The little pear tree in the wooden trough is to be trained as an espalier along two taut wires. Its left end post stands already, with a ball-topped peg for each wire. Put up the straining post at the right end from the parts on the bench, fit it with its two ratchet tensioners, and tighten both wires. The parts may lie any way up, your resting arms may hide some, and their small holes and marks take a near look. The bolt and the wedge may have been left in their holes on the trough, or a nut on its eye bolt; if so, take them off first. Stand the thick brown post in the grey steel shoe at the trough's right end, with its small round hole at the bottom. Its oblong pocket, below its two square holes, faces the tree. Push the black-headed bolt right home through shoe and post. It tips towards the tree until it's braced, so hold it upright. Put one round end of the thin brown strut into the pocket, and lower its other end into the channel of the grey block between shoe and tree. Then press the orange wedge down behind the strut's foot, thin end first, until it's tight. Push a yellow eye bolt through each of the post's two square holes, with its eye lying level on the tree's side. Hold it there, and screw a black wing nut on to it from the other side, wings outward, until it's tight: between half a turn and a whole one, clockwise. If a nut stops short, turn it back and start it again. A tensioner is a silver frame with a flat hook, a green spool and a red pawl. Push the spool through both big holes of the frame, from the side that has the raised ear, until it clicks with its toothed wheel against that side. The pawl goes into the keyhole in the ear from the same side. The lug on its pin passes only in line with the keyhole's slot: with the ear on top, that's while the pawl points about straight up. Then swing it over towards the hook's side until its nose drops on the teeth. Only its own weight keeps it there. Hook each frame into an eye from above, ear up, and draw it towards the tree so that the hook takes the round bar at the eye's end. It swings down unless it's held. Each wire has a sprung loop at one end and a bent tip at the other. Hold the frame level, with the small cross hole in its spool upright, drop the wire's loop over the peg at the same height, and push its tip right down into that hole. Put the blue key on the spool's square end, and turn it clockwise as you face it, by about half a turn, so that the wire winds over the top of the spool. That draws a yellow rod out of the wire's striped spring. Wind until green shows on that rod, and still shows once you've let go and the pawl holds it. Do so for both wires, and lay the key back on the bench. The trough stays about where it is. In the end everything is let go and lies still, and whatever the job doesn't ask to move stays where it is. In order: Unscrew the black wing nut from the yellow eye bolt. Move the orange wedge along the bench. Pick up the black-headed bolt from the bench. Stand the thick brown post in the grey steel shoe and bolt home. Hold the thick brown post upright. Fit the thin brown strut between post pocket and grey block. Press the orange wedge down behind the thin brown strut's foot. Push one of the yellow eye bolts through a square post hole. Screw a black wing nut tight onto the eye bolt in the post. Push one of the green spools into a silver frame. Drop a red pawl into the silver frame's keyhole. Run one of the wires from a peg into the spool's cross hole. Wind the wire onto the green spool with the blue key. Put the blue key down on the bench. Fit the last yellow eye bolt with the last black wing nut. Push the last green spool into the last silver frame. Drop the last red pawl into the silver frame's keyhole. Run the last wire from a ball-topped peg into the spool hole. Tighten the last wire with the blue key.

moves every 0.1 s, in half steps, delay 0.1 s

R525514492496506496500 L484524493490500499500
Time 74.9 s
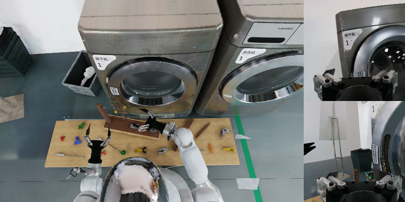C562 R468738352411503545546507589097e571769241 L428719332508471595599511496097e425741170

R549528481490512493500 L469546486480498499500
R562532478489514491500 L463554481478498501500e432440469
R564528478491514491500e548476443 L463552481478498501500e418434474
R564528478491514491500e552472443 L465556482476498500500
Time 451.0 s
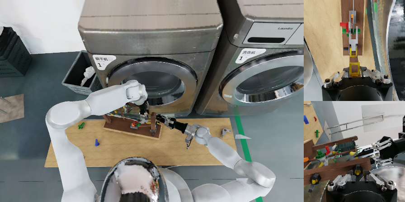C562 R502767362410504543509404527025e618724262 L488767364522597495516501599026e408658314

R500500502464500506490
R502500502464500506490
R504500500464500506490
R504502500466500506490
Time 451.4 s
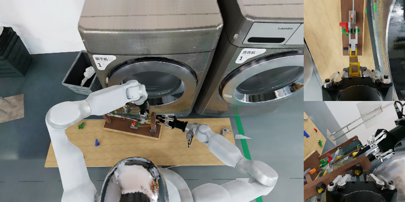C562 R502767362409511540513416553025e619722263 L488767364522597495516501599026e408658314

R500500500500500500490
R500500500500500500490
R500500500490500503490
hold
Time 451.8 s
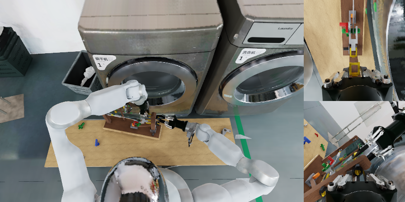C562 R502767362409512540514419557025e620721264 L488767364522597495517501599026e408658314

hold
hold
R500500500500500500515 L500500500500500500515
R500500500500500500515 L500500500500500500515
R500500500500500500513 L498500500500500500513
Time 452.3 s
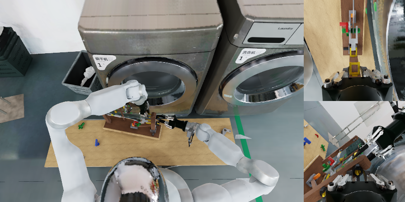C562 R502767362409512539514420558035e620721264 L490766364523597495517501599036e408658314

R504502502 L490504505
R504502502 L490504503
L492502503
L494500504
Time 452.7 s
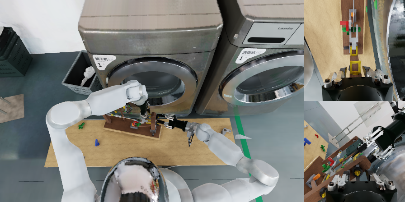C562 R502767362409512539514420558038e620721264 L489767364522597495517501599039e408658314

hold
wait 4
R520498493 L494480502
R541496487500500496500 L486462503
R547506491501500488500 L470470504504494500500
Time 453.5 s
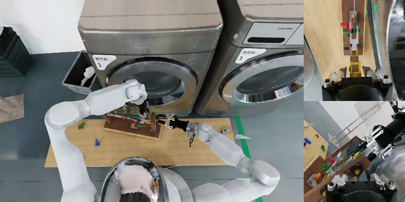C562 R506767361409513539513420558038e621719263 L487763364522597495516501599039e405656313

R540512495501498482500 L458488501504490498500
R532524502501498478500 L446512494502488498500
R527532510504498474500 L440526496504486498500e458494475
R520528507503498478500 L452528493504490498500e469490480
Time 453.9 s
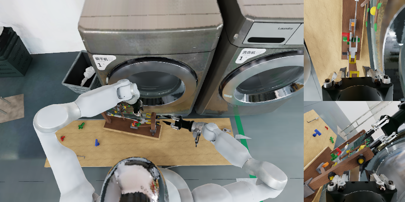C562 R513773361412527538499418557038e623714261 L476764365523597501507498600039e397655308

R524530508501498478500 L450528493504490500500
R528542506502498476500 L446532494504486498500
R528540508502500476500 L444534494504486498500
R534544506502500476500 L444536492502488498500
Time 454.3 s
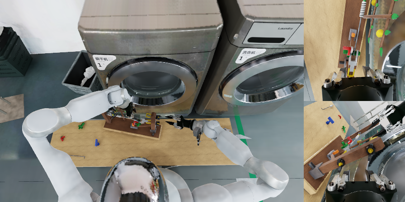C562 R518779362416540538487418556038e624713261 L466769365523597506499494600039e390655304

R536542506502500474500 L442536494504488498500e466506476
R538544507502500474500 L444534496504486498500e470502476
R538540507502500476505 L444532492504486498495
R544544505502500476505 L442534496504486498495
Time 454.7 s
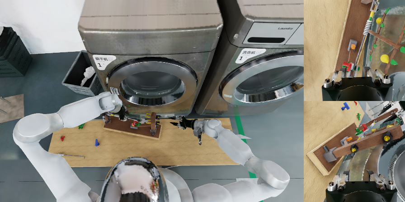C562 R527790364426556539470422555040e624711261 L452776365524596513487490599039e381658298

R546542505502500476500 L442536494504486498500
R550542505502502476500 L444536494504486498500
R552542507502502474500 L442536494504486498500
R554544506502502474500 L442536496504488498500
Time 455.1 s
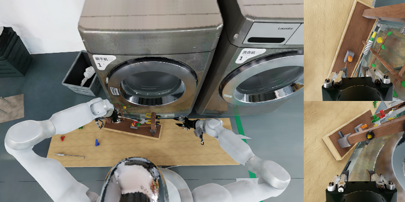C562 R537799365438568540456428554043e624711262 L439783365523596519476486596035e373662292

R556540506502502476500 L442536496504488496500e474512474
R560540502502502476500 L442536496504486496500e476514474
R560538504502504476500 L442534496504484498500
R560538502502504474500 L444532498504486498500
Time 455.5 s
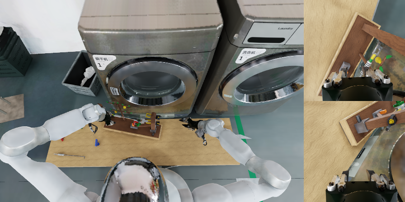C562 R548806366450576542446435553043e624710261 L428789365522594524468484593035e368665287

R562534502502504474500 L444534496504486498500
R562534502502504476500e501508492 L440534500506486498500
R564532500504502476500e501508490 L440536498506486498495
R562530502503504478500 L438536500504484498495
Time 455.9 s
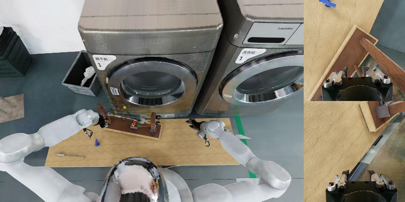C562 R563814367469584545435447554043e624710260 L414797364520593531457480588034e363670281

R564528502503504478500 L438536500504486498500
R538518497501502486500 L462520501504492500500
R541518493501504486505 L460522499502490500500
R556522496503504480505 L452526503504488498500
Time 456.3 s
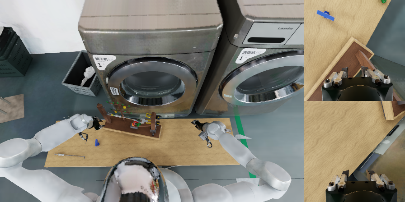C562 R573818367479586547430453554044e625711260 L405802364519592534451479584031e360673278

R567530492502504476500 L434536500506484498500e482530473
R540518495499502486500 L460522499504490500500e487522481
R539516493501502488500 L464520502502490498500
R557520494503504480500 L453522507506488498500
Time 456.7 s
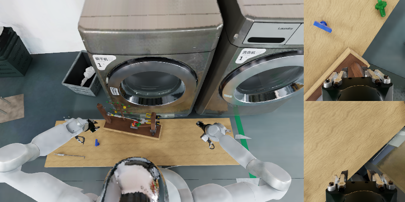C562 R584822367492587549426462555047e625711259 L395807364516591538444477579031e357677274

R569526489502506476500 L432536499506484498500
R539516493501504488500 L460524497502490498500
R537514492503504488500 L458522501502490500500
R557516492503504480500 L450526505506488498500
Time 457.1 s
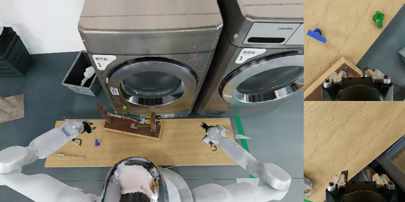C562 R596825366506585552423471557047e625711259 L385813364514589543436475573031e356681272

R567524482502504476500 L434536500506484498500
R539514489503504486500 L458522499502490500500
R537514486503504488500 L460518503502492500500
R555514488503504480500 L449526507506488498500
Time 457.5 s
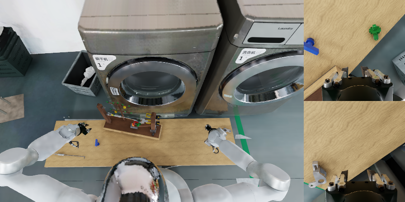C562 R607827364519582554422479559047e625712258 L375818364511588546431474567031e356684271

R567520480504506476500 L434536500506484500500e497530492
R559522480503506480500 L432534499504484500500e498530494
R554522476503504482500 L434530504506484498500
R548518479503504482500 L440528504506486498500
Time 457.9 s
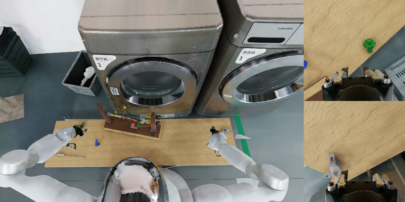C562 R621830361534576556422490561047e624713258 L362825364507586551423472557031e356689271

R529514484501504488500 L462520501504492500500
R517512489501502492500 L470514504504494500500
R519510489503502492500 L474514506504494498500
R517512487500502494500 L472516502502494500500
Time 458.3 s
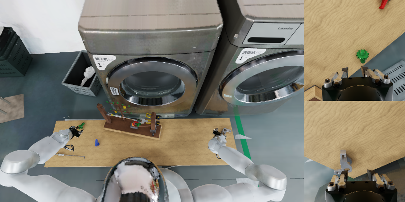C562 R627832359540572556422495563047e624714258 L355828364505585553420471553031e356691271

R513510491500502496500 L478512505502494500500
R510508495502500496500 L484508505
R509508493500500496500 L488506503502496500500
R505508492 L490506503
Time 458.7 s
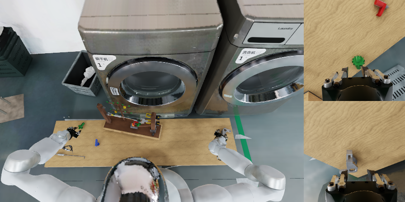C562 R630834357544570556423497564047e624715258 L350831363502584554418471549031e357693272

R504506496500500498500 L492506503
R506506494500500496500 L488506503502496500500
R504506494 L490508503
R500506496e498510494 L498504504
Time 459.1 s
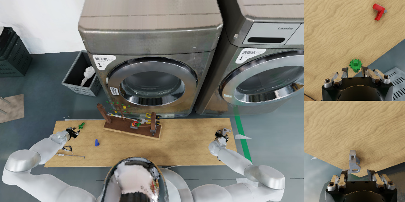C562 R632834356545569556423498564047e623716257 L348832363501584555417470548031e357694273

R498504498e498510494 L500500504
L502500504
L502500504
L504500502
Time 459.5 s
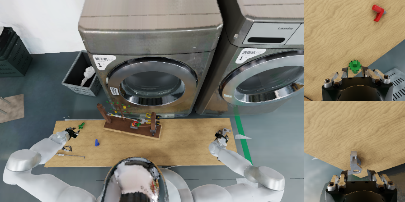C562 R632834356545569556423498564047e623717257 L347833364501584555417470547031e357695273

L504500502
L504500502
hold
hold
hold
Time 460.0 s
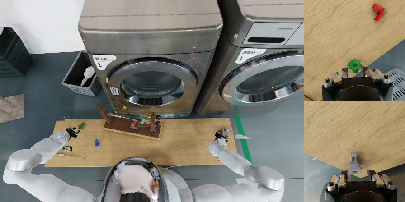C562 R632835356545569556423498564047e623717257 L348833364501584555417470547031e358695273

hold
R508508507 L500510506
R515518511 L497522510500498498500
R519520515498502500500 L495526514
R519520515 L491524513500498502500
R517518519 L493520516
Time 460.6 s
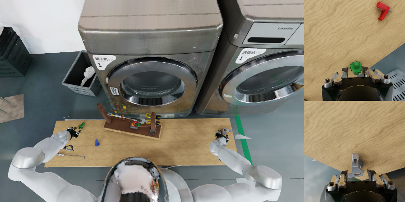C562 R635838358545570555423499564047e622719258 L348838366501584555416471546031e360699277

R515518513 L495516514
R511512511 L493512510
R507510511 L496508506
R507510511 L496504504
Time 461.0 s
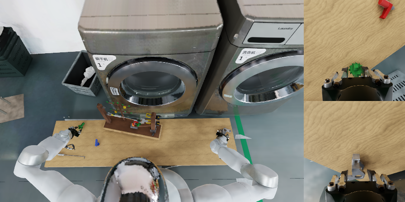C562 R637842360546570555423500564047e620722260 L348840368501584555416470546031e362702279

R507510511 L498504504
R507508509 L498502504
R505506508
R505506508
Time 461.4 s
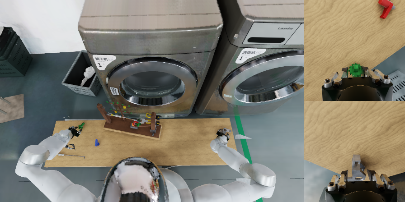C562 R638843361546570555423500564047e619723261 L348841369501584555416470546031e362703280

R504504506500502502460 L498500500500500500469
R502500504500502502460 L498500500500500500469
R500498504500500500464 L500500500500500500481
R500498502500500500468 L500500500500500500489
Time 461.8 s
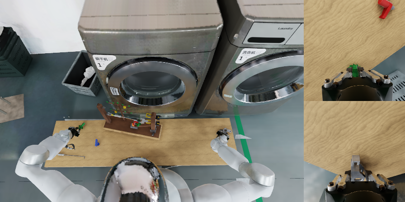C562 R639844362545571554424499565032e619724261 L347841369501584555416470546012e362703280

R502498502502500500468 L500500500502500500489
R502498502500500500468 L500500500502500500489
hold
hold
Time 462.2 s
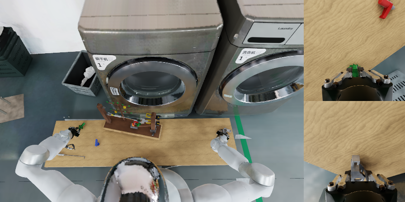C562 R638844362545571555424499564032e619724261 L347841369501583555416470546012e362703280

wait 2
R500482498500502502490
R498466498500504506490
R494464502501510512490
R492472503501516518490
